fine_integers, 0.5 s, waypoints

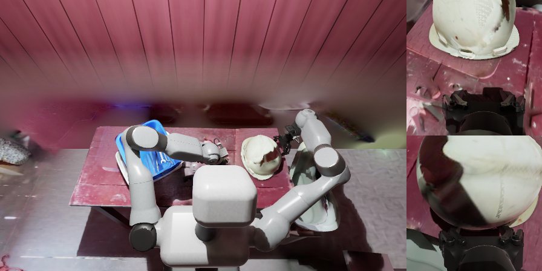R 500 -450 26, -8 22 -97, 93 37 1, 86. L 381 -159 29, 14 -48 -87, -96 -29 0, 85. Camera -130 24 1178, 54 -2 -84, -1 -100 2
49958,-44995,2556,-16522,-24376,-2017,8588,38133,-15876,2912,22236,-16467,5919,8545

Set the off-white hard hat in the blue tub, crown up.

47485,-38699,2529,-15750,-23539,-2914,8684,38490,-16710,1799,22237,-16493,5933,8672
